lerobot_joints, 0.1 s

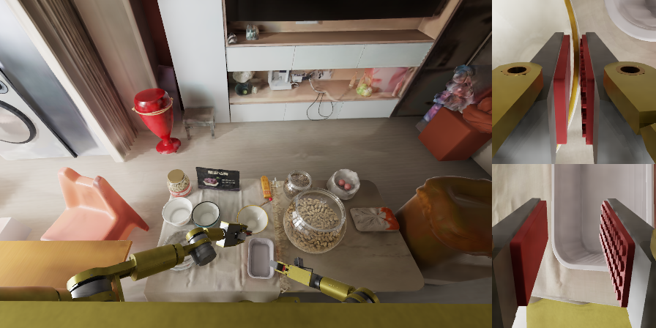R joints -122 90 -125 102 3 -33 -146, 316 -122 129, 45 56 -69, -5 -76 -65, 27. L joints -102 -104 147 -38 -1 18 53, 477 -13 63, 36 -52 -77, -82 21 -53, 5. Torso joints 161. Base. Camera 60 1 1022, 66 0 -75, 0 -100 0
{"right_j1.pos": -122.2, "right_j2.pos": 90.4, "right_j3.pos": -124.9, "right_j4.pos": 102.3, "right_j5.pos": 2.9, "right_j6.pos": -32.9, "right_j7.pos": -145.8, "right_grip.pos": 33, "left_j1.pos": -102.3, "left_j2.pos": -104.2, "left_j3.pos": 146.9, "left_j4.pos": -38.5, "left_j5.pos": -0.9, "left_j6.pos": 17.7, "left_j7.pos": 53.3, "left_grip.pos": 6, "t1.pos": 161.0, "forward.pos": 0.0, "left.pos": 0.0, "turn_left.pos": 0.0}

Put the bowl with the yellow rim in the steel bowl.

{"right_j1.pos": -122.2, "right_j2.pos": 90.4, "right_j3.pos": -124.9, "right_j4.pos": 102.3, "right_j5.pos": 2.9, "right_j6.pos": -32.9, "right_j7.pos": -145.8, "right_grip.pos": 33, "left_j1.pos": -101.6, "left_j2.pos": -102.9, "left_j3.pos": 147.0, "left_j4.pos": -42.4, "left_j5.pos": -1.1, "left_j6.pos": 20.4, "left_j7.pos": 52.8, "left_grip.pos": 0, "t1.pos": 161.0, "forward.pos": -0.1, "left.pos": 0.1, "turn_left.pos": 0.0}
